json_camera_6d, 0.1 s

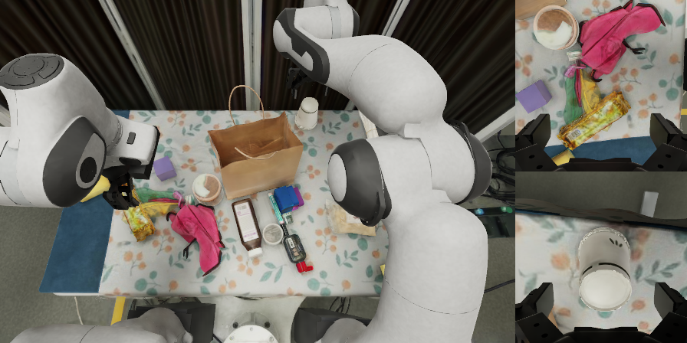R 161 -239 912, 3 57 82, 99 -10 3, 85. L -253 24 630, 1 42 91, -7 90 -42, 85. Camera 878, -1 -39 -92
{"right": {"position": [0.161, -0.239, 0.912], "rotation": [-0.103, -0.812, 0.574, 0.994, -0.103, 0.032], "gripper": 0.085}, "left": {"position": [-0.253, 0.024, 0.630], "rotation": [0.998, 0.059, -0.035, -0.068, 0.903, -0.424], "gripper": 0.085}}

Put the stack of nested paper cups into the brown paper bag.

{"right": {"position": [0.163, -0.226, 0.919], "rotation": [-0.095, -0.816, 0.570, 0.995, -0.099, 0.024], "gripper": 0.072}, "left": {"position": [-0.253, 0.024, 0.630], "rotation": [0.998, 0.059, -0.035, -0.068, 0.903, -0.424], "gripper": 0.085}}
